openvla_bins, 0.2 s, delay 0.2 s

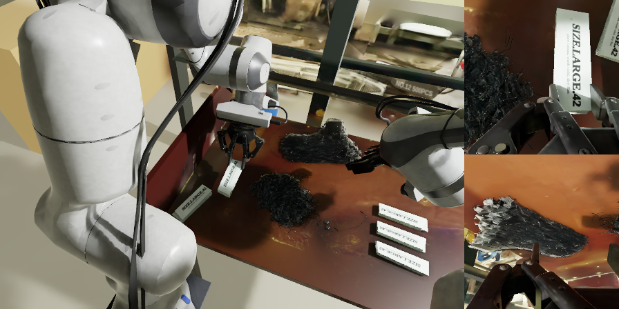R 343 17 788, -31 17 94, -84 41 -35, 72. L 12 27 845, -15 93 33, -95 -23 22, 37. Camera 731, -1 -66 -75

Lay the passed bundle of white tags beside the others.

128 128 128 129 128 128 209 143 121 131 128 120 119 0
